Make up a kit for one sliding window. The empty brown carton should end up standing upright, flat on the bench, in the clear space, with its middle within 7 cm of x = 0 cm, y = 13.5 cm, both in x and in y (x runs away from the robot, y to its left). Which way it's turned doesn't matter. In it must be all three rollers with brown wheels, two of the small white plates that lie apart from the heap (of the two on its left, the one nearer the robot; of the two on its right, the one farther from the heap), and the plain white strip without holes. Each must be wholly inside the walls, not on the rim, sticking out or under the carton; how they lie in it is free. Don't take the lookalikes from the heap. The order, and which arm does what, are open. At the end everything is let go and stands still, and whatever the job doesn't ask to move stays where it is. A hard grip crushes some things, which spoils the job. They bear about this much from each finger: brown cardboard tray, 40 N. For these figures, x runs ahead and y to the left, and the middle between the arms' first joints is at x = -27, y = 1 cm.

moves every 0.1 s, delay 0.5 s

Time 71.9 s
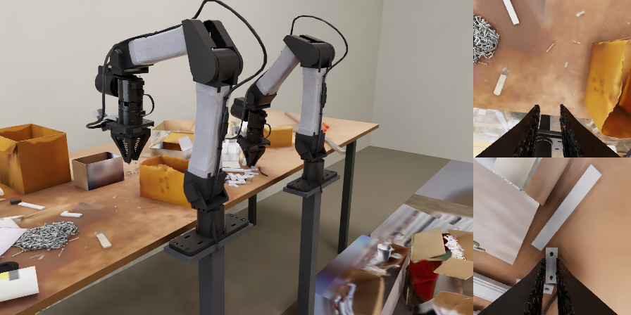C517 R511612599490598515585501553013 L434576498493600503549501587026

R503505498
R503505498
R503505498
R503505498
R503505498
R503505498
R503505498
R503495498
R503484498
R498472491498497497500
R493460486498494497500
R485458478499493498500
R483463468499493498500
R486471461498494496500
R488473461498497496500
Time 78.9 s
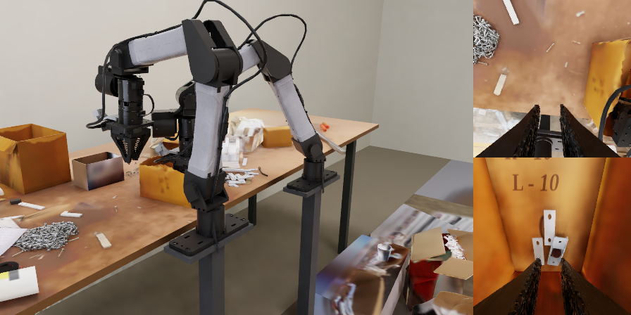C517 R467605526501600500548500588026 L434576498493600503549501587026

R499444504502507502500
R496427506504514506500
R503433517506520507500
R512446528508522506500
R519468539508522504500
R519481544508522504500
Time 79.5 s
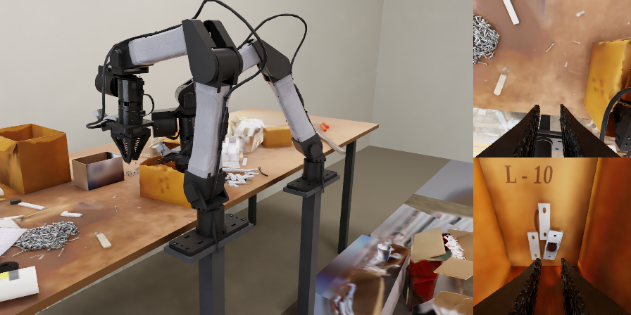C517 R469600526504600501549498587026 L434576498493600503549501587026

R520492549508522504500
R517496548508521504500
R514498546508519506500
R510500545507518508500
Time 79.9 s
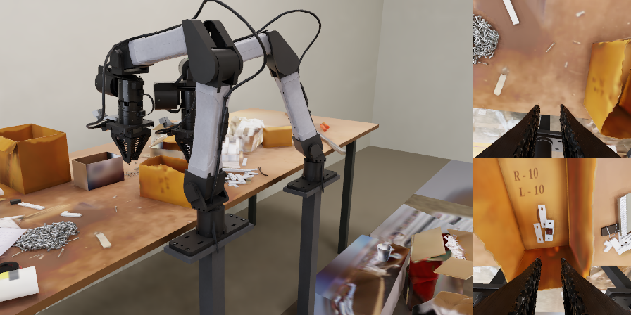C517 R470584530498600504562498579026 L434576498493600503549501587026

R508502544507516509500
R504502544507516511500
R502504543508515511500
R501505544508515511500
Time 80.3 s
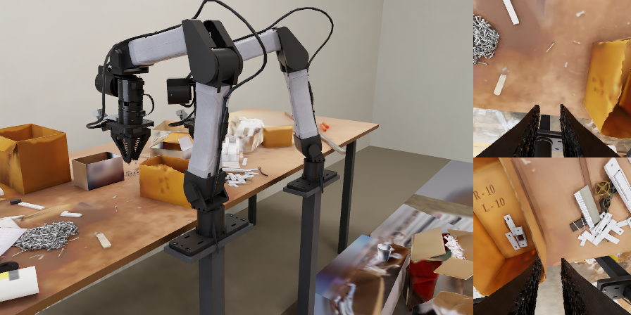C517 R479584544503599511576491565026 L434576498493600503549501587026

R501506544508515511500
R502506545508515511500
R502506545509515512500
R502505545510515512500
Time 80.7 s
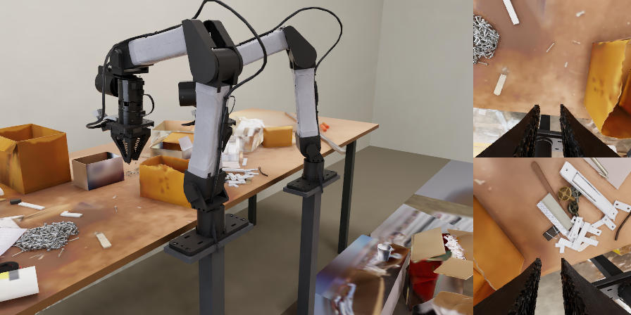C517 R487587556504599515585489552026 L434576498493600503549501587026

R501505546510515511500
R501505547510515511500
R502506548510515511500
R503506547511514510500
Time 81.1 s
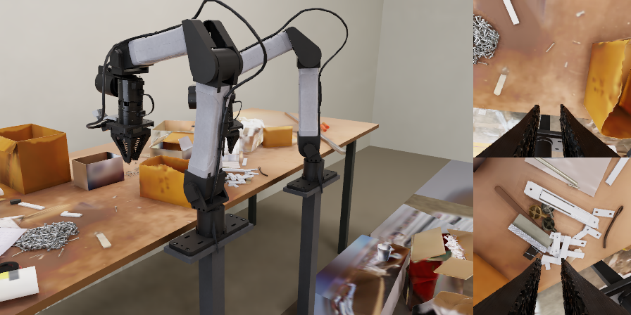C517 R493592568505598519592488538026 L434576498493600503549501587026

R502505548511514510500
R502505549512513510500
R502504547512512509500
R501503543511510508500
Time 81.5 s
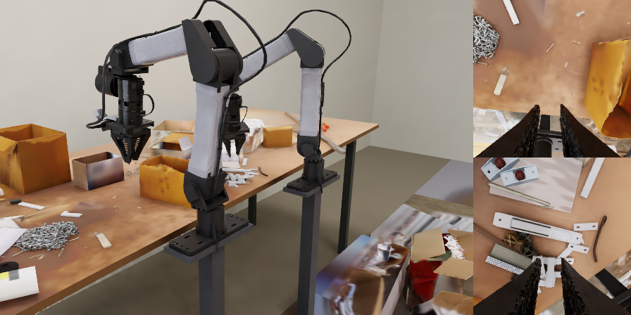C517 R498597579505597522597490523026 L434576498493600503549501587026

R499501539511508508500
R496499530509505506500
R496500527509504505500
R496500525508503504500
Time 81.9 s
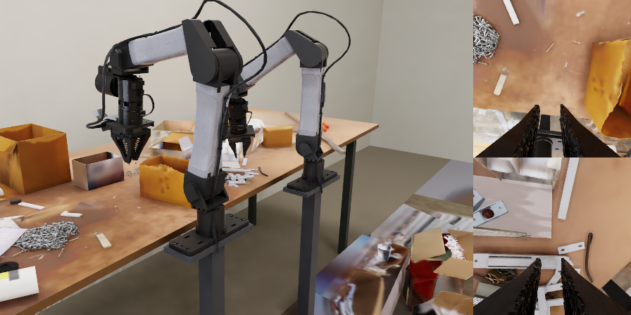C517 R503601590506596526600492506026 L434576498493600503549501587026

R499501526508504504500
R499502524507504503500
R499502522507503502500
R498502522507503502500
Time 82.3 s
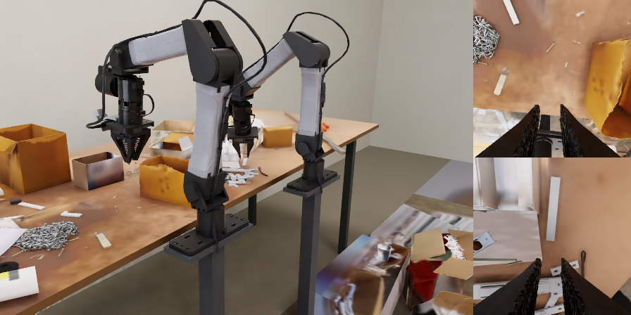C517 R505602597505596529600495499026 L434576498493600503549501587026

R499502522507503502500
R499502521507503502500
R498501519506502502500
R497500516506501501500
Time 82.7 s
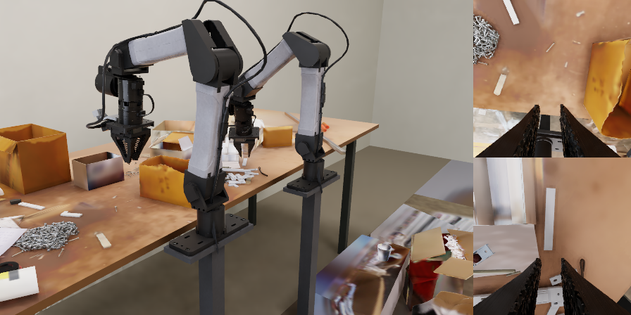C517 R506603600504595531600497494026 L434576498493600503549501587026

R497499515506501501500
R496499514506500501500
R496498514506500502500
R496498514505500502500
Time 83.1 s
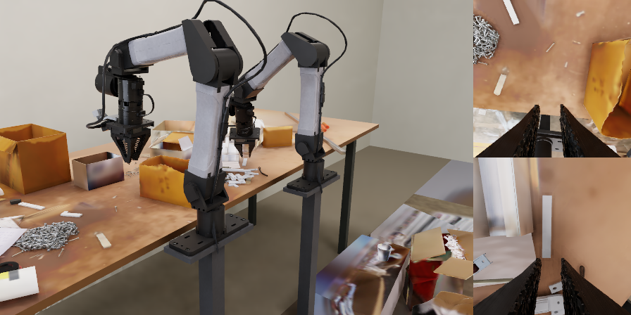C517 R507604602505595532600498492026 L434576498493600503549501587026

R497499511504501501500
R498499508503501501500
R498499505
R498498503
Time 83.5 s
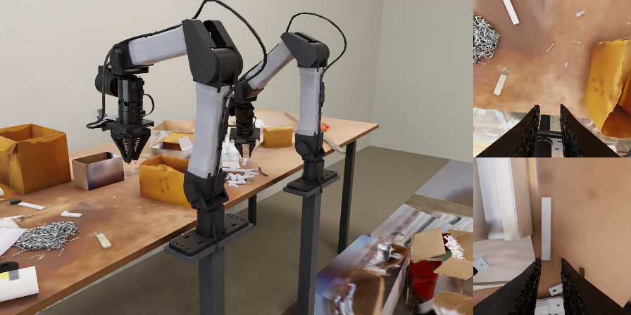C517 R507604603505594533600498492026 L434576498493600503549501587026

R499499501
hold
hold
hold
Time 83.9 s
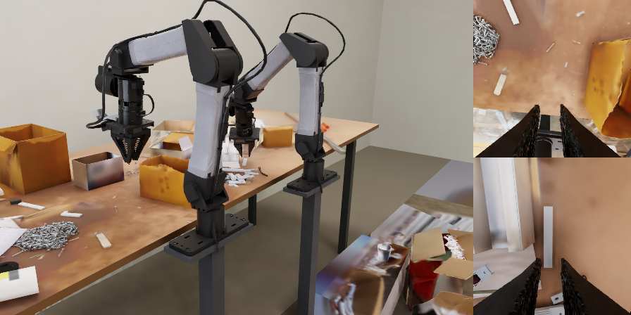C517 R506604606504593536600499491026 L434576498493600503549501587026

R500506499
R500512499
R501517499
R501516498
R500513499
R498510500
R499511500
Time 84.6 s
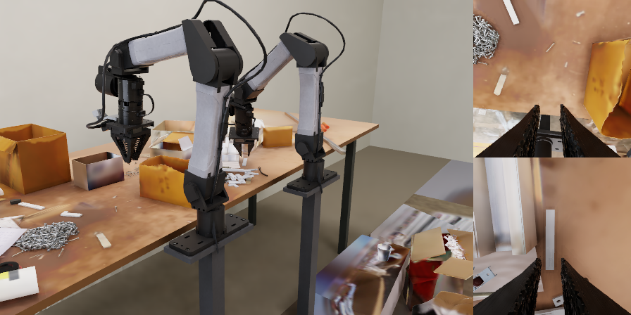C517 R506605606503593537600500491026 L434576498493600503549501587026

R500511499
R501511497
R501511496
R500508496
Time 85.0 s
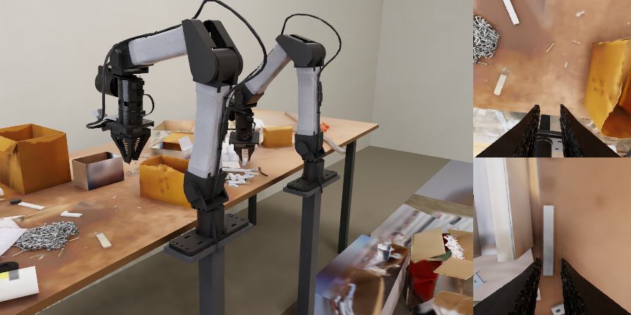C517 R506609606504593537600500491026 L434576498493600503549501587026

R500506497
R501505497
R502505496
R501505496
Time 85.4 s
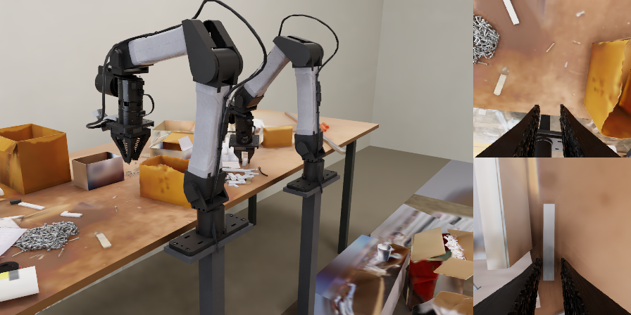C517 R507611606504593537600500491026 L434576498493600503549501587026

R501505496
R502505496
R502505496
R503505496499500499489
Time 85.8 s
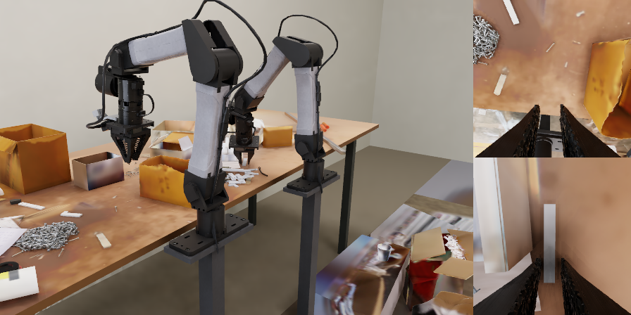C517 R506611607503593538600501491026 L434576498493600503549501587026

R503505496498500499489
R503505496498500498494
R504505495497500498500
R504505495497500498500
R504505494497500498500
R503505494497500498493
R503505495497500498493
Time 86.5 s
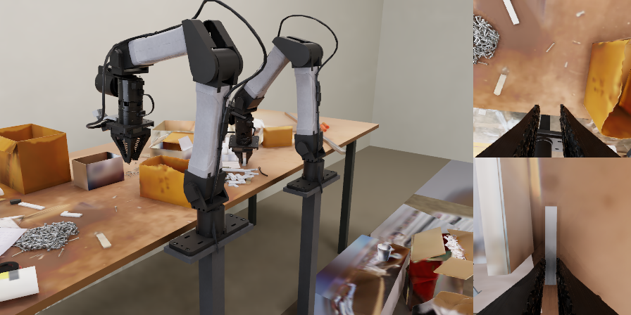C517 R506611607502592539600501491016 L434576498493600503549501587026

R503505495497500498500
R503505495
R503505495
R503505495
R503505495
R503505495
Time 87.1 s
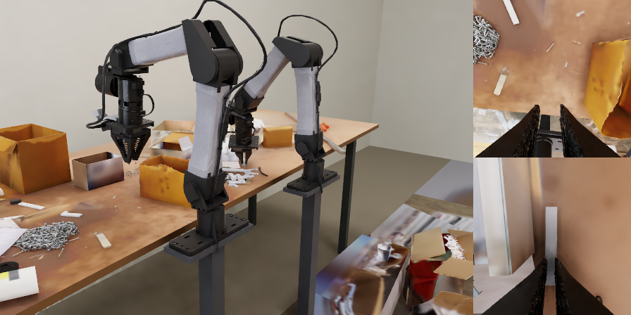C517 R506611607502592539600501491012 L434576498493600503549501587026

R503505495
R503505495
R503505495
R503505495
R503505495
R503494495
R503482495498499499500
R503460495497493498500
R502438495497487499500
R492422493499480501500
R488420488499477502500
R487439475497476499500
R484456465496477497500
R480471458496479497500
R477477458497482499500
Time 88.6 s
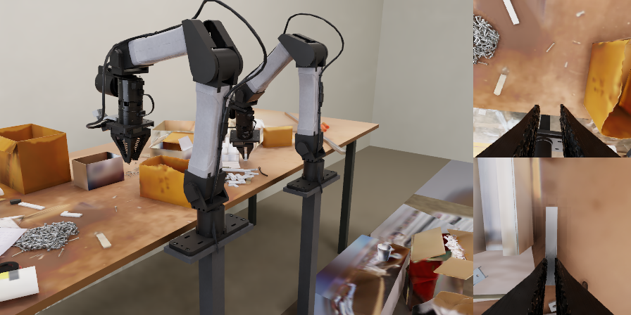C517 R505600607500592538600500499012 L434576498493600503549501587026

R475479460498484502500
R473480462499486503500
R471481463499488503500
R470482464499489503500
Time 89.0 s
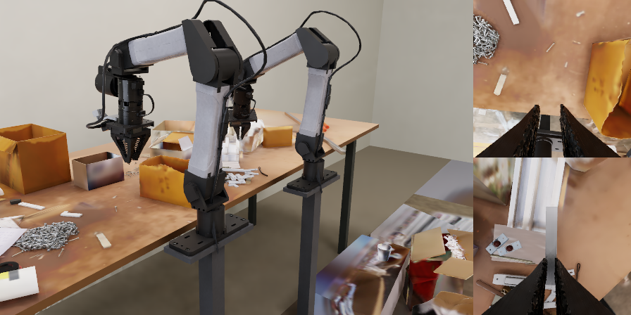C517 R500587599495593537598498520012 L434576498493600503549501587026

R471485464499490503500
R472485464499490503500
R472485464499491503500
R471484465499491503500
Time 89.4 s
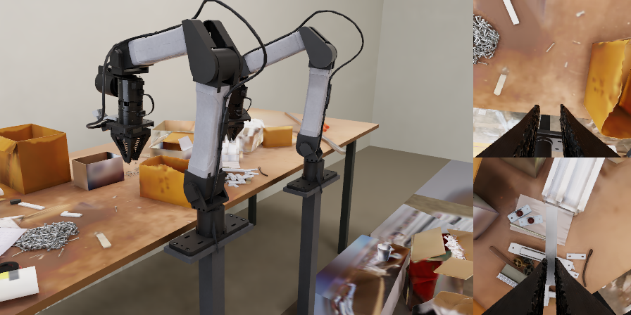C517 R492585587489593534592497538012 L434576498493600503549501587026

R472484465499490502500
R472484465499490502500
R472484464499490502500
R473484464499490502500
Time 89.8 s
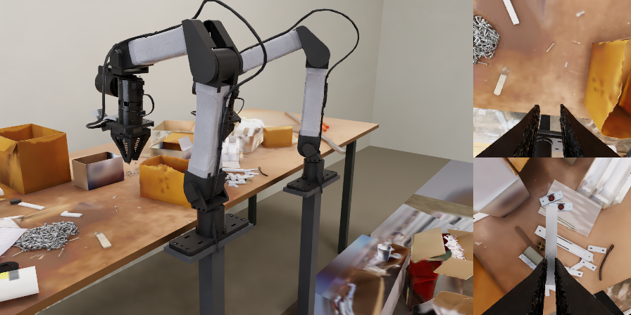C517 R483585574485594531586497551012 L434576498493600503549501587026

R473484464499491502500
R473484464498491502500
R473485464498491502500
R474485463498490502500
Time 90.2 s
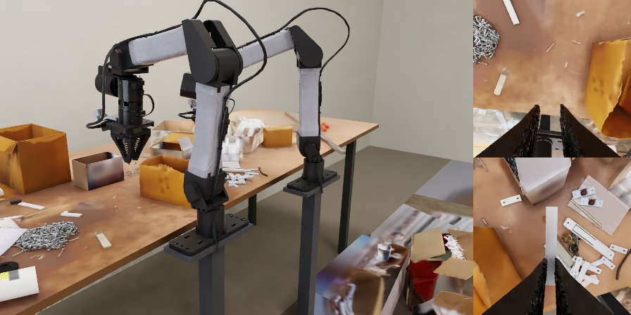C517 R473584563481594529579497561012 L434576498493600503549501587026

R474486462498488501500
R474487461498486501500
R477497465498484500500
R481508469498481500500
